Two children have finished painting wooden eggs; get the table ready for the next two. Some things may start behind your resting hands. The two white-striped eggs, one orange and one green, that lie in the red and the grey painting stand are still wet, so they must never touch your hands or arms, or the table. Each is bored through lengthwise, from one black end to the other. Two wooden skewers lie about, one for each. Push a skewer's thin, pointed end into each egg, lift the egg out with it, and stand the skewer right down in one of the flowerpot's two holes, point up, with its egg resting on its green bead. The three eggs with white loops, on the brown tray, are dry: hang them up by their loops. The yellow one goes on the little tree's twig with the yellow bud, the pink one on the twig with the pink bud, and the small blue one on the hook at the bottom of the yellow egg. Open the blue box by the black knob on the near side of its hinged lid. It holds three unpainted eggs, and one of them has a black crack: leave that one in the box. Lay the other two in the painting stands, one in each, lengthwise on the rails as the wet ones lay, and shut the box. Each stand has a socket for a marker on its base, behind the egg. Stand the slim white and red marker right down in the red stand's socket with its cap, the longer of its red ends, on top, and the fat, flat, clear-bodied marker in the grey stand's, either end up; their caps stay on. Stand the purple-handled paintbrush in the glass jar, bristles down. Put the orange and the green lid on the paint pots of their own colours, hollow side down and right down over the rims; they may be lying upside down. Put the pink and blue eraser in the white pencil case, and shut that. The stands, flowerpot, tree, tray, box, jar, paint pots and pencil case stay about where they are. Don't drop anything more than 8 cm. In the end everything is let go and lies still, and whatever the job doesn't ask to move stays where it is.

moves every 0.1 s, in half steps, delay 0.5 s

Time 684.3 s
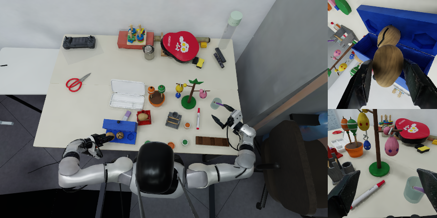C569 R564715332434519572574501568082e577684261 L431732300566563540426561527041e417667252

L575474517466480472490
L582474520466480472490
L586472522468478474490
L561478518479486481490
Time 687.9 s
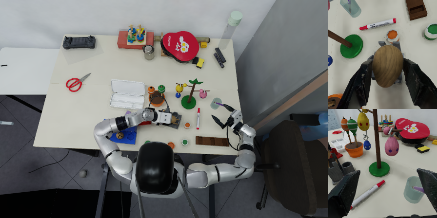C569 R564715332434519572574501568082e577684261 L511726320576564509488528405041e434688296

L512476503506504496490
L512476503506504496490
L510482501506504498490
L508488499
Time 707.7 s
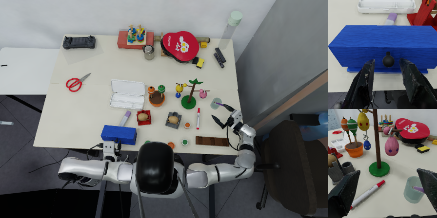C569 R564715332434519572574501568082e577684261 L438732295505555583600501494030e416669259

L504500504504502498504
L502502502506502498500
L502506498512502499500
L502508494514502499500
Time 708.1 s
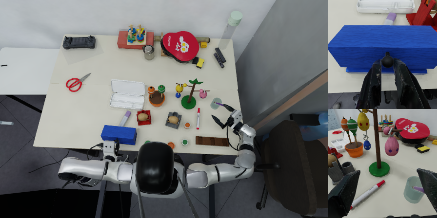C569 R564715332434519572574501568082e577684261 L438732295505555583600500493016e416669259

L499512490518502501500
L499516486520502501500
L499518484520502501500
L499520484520504501500
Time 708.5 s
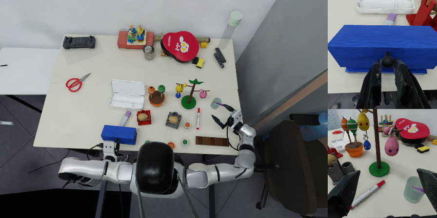C569 R564715332434519572574501568082e577684261 L439733295505554584600499494016e415671259

L499520486520504501500
L499520486522502500500
L499516490518502503500
L500514494516502503500
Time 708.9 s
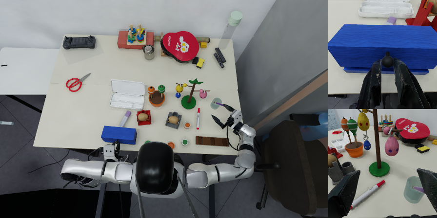C569 R564715332434519572574501568082e577684261 L438735294505544590600498495016e413680258

L500512496508504503500e502518476
L500514496e502512474
L502510498500502504517
L502510498500502504517
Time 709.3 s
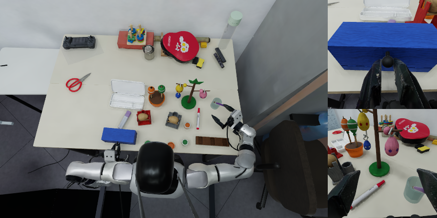C569 R564715332434519572574501568082e577684261 L438738292506532595600498495016e412689256

L502500500502500500512
hold
hold
hold
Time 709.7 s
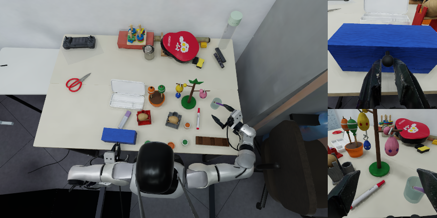C569 R564715332434519572574501568082e577684261 L438739291507527596600498494018e413693253

hold
L499490488496500500500
L496480478490500501500
L498470470486500501500
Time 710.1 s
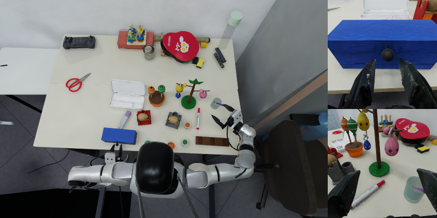C569 R564715332434519572574501568082e577684261 L438740291507527596600500493032e413693252

L498468470486500501500
L501480480492500501500
L501492490
L502500496
hold
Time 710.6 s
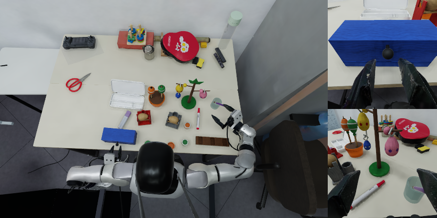C569 R564715332434519572574501568082e577684261 L438737288506531595600500493032e412690252

hold
hold
L527510484490508503528
L552520472484516505528
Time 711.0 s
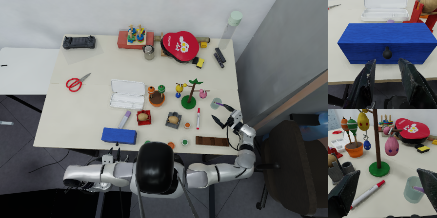C569 R564715332434519572574501568082e577684261 L438735286507534594600500493032e412686253

L550520472484516503516
L555526478482516503500
L563532483480520503500
L559532488482518503500
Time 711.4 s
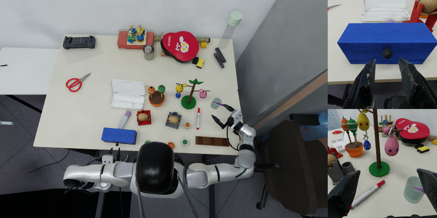C569 R564715332434519572574501568082e577684261 L438735285507534594600500493038e412686253

L562524500486522503500
L571518511490526501500
L569512515492524501500
L561506514494522500500
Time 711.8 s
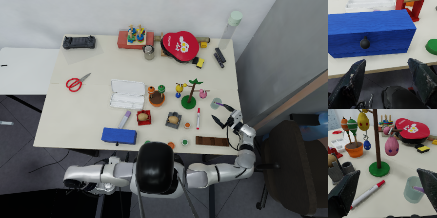C569 R564715332434519572574501568082e577684261 L447738281515543589598501483060e412687252

L553500516496520500500e500506500
L547498517498518498500e500506500
L535496517500512498500
L531494518502512498500
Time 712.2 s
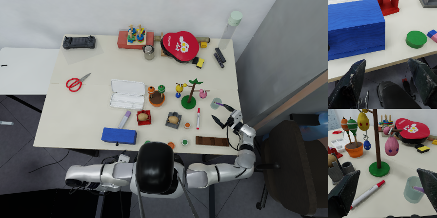C569 R564715332434519572574501568082e577684261 L459742282527549583595501469060e412689253

L527494514502510498500
L523492514500508498500
L521492513500506498500
L519492513500506498500
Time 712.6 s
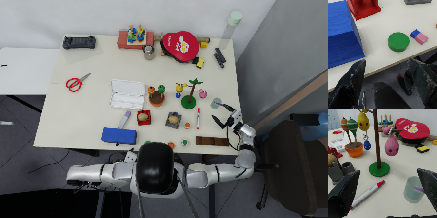C569 R564715332434519572574501568082e577684261 L468743283536552578591500458060e412691253

L519494511502506498500
L521492511502506498500
L517492511
L511492509
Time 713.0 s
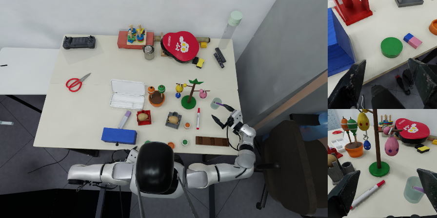C569 R564715332434519572574501568082e577684261 L472743285540552575588500453060e412692254

L507494508
L506492506
L504492506
L502494506
